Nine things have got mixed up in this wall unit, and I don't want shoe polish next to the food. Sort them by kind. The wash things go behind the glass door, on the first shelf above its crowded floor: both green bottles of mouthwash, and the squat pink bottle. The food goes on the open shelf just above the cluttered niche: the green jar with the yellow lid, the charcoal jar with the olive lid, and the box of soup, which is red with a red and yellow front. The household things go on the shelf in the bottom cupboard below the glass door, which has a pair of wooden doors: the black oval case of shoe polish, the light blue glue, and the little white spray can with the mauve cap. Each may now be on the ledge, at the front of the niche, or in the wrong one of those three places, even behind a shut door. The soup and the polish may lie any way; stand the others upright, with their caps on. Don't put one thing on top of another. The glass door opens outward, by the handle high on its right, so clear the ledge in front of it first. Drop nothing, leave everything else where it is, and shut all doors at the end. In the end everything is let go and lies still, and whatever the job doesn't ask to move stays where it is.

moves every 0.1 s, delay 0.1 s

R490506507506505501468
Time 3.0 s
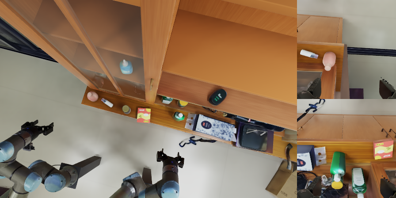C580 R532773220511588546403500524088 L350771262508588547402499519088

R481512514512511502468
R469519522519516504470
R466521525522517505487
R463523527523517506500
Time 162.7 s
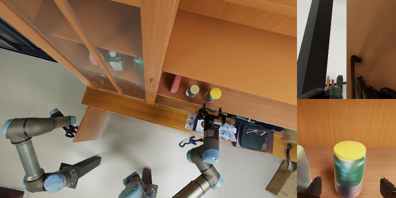C580 R592759286523543587597500474087 L341929234551552431580500560024

L502499500
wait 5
L500499499501499500500
L500499498
L501500497
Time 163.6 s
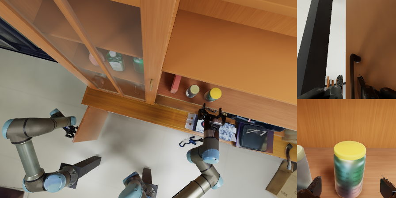C580 R592759286523543587597500474087 L341929234551553432580500560024

L502500498500499500500
L503500498
L504500498
L504500499500499500500
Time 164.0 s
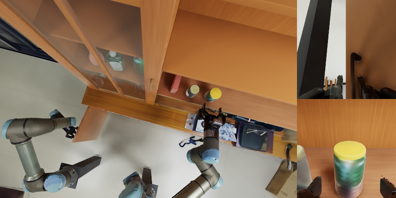C580 R592759286523543587597500474087 L342929233552553433579500561024

L504500498
L506500498500497500500
L508500497
L514500494500495500500
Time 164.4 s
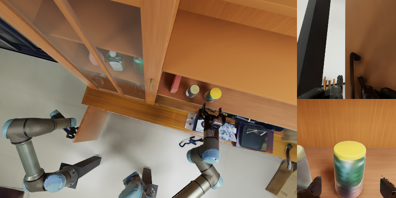C580 R592759286523543587597500474087 L344929232554553434577500563024

L518500493500495500500
L530500489500491500500
L538500488500489500500
L548500487500485500500
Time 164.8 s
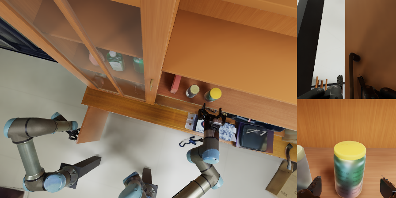C580 R592759286523543587597500474087 L353929230560554440571500571024

L551500488499485500500
L552500491499485500500
L549500493499486500500
L544500496500487500500
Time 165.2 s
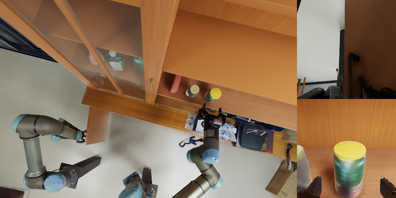C580 R592759286523543587597500474087 L372929227570554453556500583024

L541500497500488500500
L537500499499489499500
L535500500499490499500
L532501502499491500500
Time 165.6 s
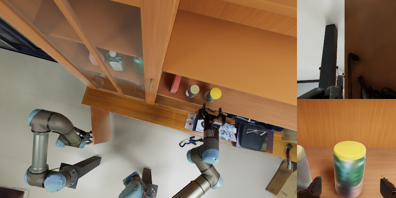C580 R592759286523543587597500474087 L386929227577553463543500590024

L531501503500491500500
L531501504499490500500
L532500505499490500500
L533500507499490500500
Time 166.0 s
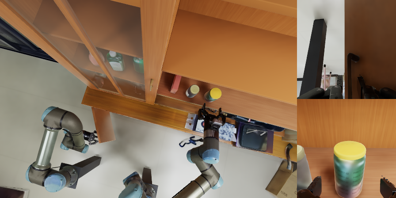C580 R592759286523543587597500474087 L398929230580553473532500595024

L533501508500490500500
L535502511500489500500
L536502513500489500500
L540501518499487500500
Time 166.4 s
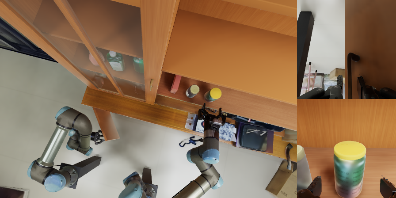C580 R592759286523543587597500474087 L411929234583553484519500598024

L543501521500486500500
L545501526500485501500
L544501528500485501500
L542501531499484500500
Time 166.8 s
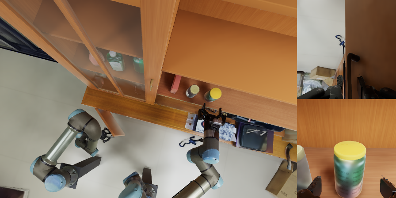C580 R592759286523543587597500474087 L426929243584554500500500600024

L541500534500484499500
L539500537500484500500
L538500539500484500500
L535499542500484500500
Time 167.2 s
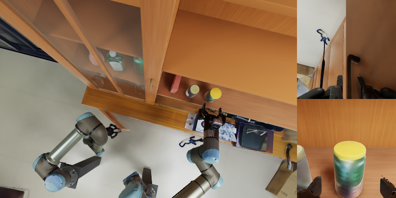C580 R592759286523543587597500474087 L441929256583553517480501598024

L532499543501484500500
L527499542501486500500
L524499540500487500500
L517499531500490500500
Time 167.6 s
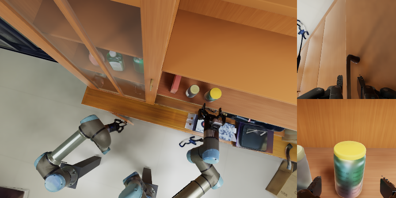C580 R592759286523543587597500474087 L450929270579553531464500593024

L513499525500492500500
L508500516500495500500
L506500513500496500500
L503500508500497500500
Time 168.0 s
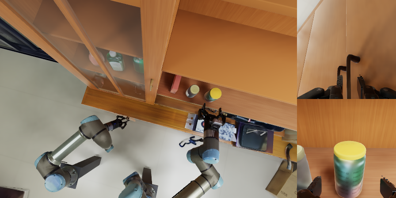C580 R592759286523543587597500474087 L455929279575553538455500589024

L503500507500497500500
L502500507
L502500507500498500500
L502499506
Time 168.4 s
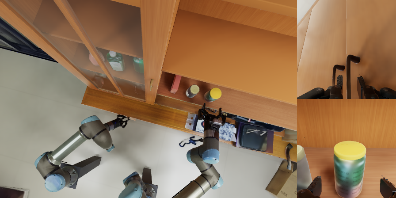C580 R592759286523543587597500474087 L455929281574553540452500588024

L502499506501498500500
L502499505
L502499506500498500500
L501500503
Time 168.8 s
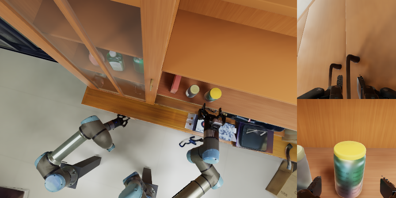C580 R592759286523543587597500474087 L456929283574553542451500587024

L500500502
hold
hold
L500500501501499500505
L499500501501499500506
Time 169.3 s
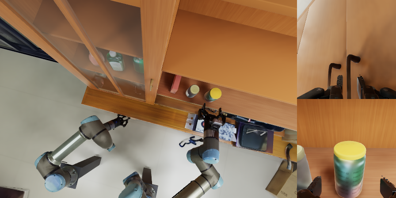C580 R592759286523543587597500474087 L456929284573553542450500587025

L500500500500500500511
L499501499499500500507
L499501499500500500512
L499500500500500500506
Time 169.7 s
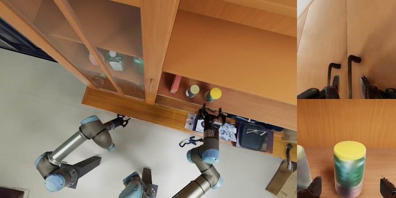C580 R592759286523543587597500474087 L456929284573553542450500586036

L500500500500500500512
L500501499500500500506
L500500499500500500511
L499499500501500500506
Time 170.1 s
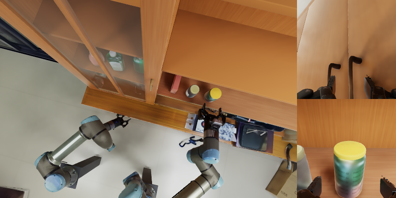C580 R592759286523543587597500474087 L456929284573553543450500586048

L499500500500500500511
L499500500500500500506
L499500500500500500506
hold
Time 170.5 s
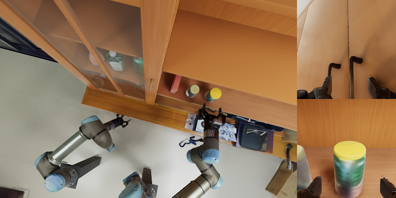C580 R592759286523543587597500474087 L456929283573553542450500587059

L497500498
L494500497
L486500492
L480501488
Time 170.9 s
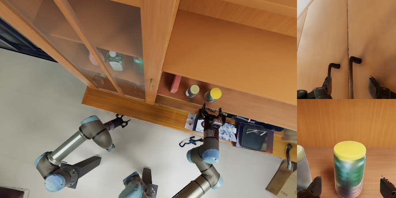C580 R592759286523543587597500474087 L454929283573553543450500586059

L473502483
L471502482
L480501488
L492501494
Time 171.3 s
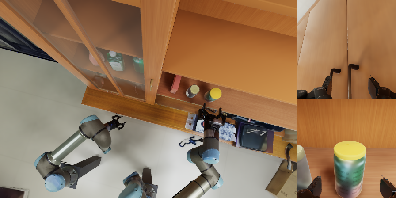C580 R592759286523543587597500474087 L444929277573553543450500586059

hold
hold
hold
hold
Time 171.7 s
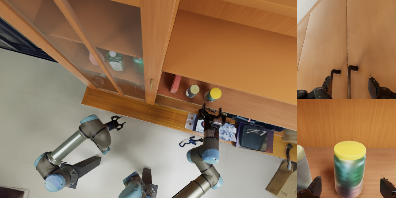C580 R592759286523543587597500474087 L444929277573553543450500586059

hold
hold
hold
hold
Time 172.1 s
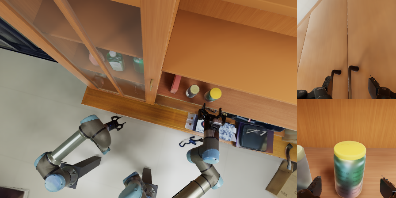C580 R592759286523543587597500474087 L444929277573553542450500587059

hold
hold
hold
hold
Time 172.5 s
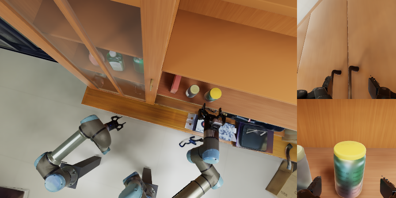C580 R592759286523543587597500474087 L444929277573553542450500587059

done
